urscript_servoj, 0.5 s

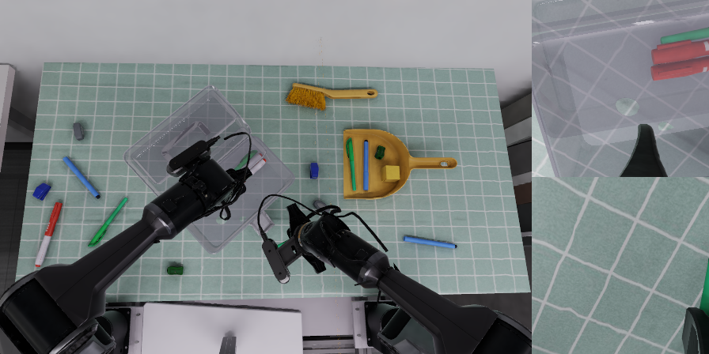R joints 47 86 -47 0 50 -67, 180 -108 84, 5 5 -100, 91 41 7, 9. L joints -46 102 -78 6 67 -80, 269 60 132, 7 -1 -100, 55 -84 5, 49. Camera 147 12 868, 21 -6 -98, -1 -100 6
servoj([0.8154, 1.5096, -0.8260, -0.0043, 0.8679, -1.1706]) # right
rq_move(231) # right
servoj([-0.7951, 1.7859, -1.3684, 0.0996, 1.1628, -1.4039]) # left
rq_move(130) # left

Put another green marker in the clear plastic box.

servoj([0.8009, 1.5401, -0.9468, -0.0124, 0.8790, -1.2640]) # right
rq_move(255) # right
servoj([-0.6594, 1.6090, -1.1694, 0.0608, 1.1331, -1.1234]) # left
rq_move(127) # left
